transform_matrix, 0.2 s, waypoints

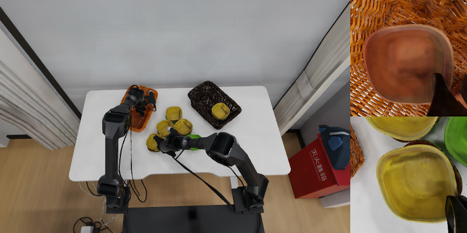R 243 112 75, 26 31 -91, -58 -71 -40, 3. L 494 243 67, 21 7 -97, -93 -28 -22, 24. Camera -188 31 1152, 50 1 -87, 0 -100 -1
right matrix: 0.771 -0.582 0.258 0.243 -0.637 -0.705 0.312 0.112 0.000 -0.405 -0.914 0.075; gripper: 0.003
left matrix: 0.293 -0.932 0.212 0.494 -0.956 -0.285 0.069 0.243 -0.004 -0.223 -0.975 0.067; gripper: 0.024

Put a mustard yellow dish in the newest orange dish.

right matrix: 0.767 -0.587 0.260 0.245 -0.642 -0.701 0.310 0.111 0.000 -0.405 -0.914 0.067; gripper: 0.000
left matrix: 0.287 -0.933 0.217 0.496 -0.958 -0.278 0.069 0.244 -0.004 -0.228 -0.974 0.061; gripper: 0.025
